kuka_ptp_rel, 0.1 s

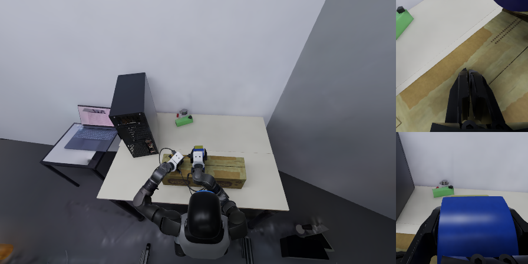R joints -63 8 24 -11 40 58 -69, 387 40 264, 100 3 -9, 3 -100 5, 58. L joints -50 68 -22 -12 -58 54 -16, 368 145 166, 67 -46 -59, -65 -74 -16, 3. Camera -127 14 1055, 64 4 -77, 5 -100 -1

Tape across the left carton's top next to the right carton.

R: PTP_REL {A1 -1.62, A2 -0.13, A3 -0.44, A4 4.60, A5 -1.53, A6 -2.99, A7 2.06}
R: GRIP(29.8)
L: PTP_REL {A1 0.23, A2 0.17, A3 0.10, A4 0.00, A5 0.08, A6 -0.41, A7 -0.48}
L: GRIP(3.0)
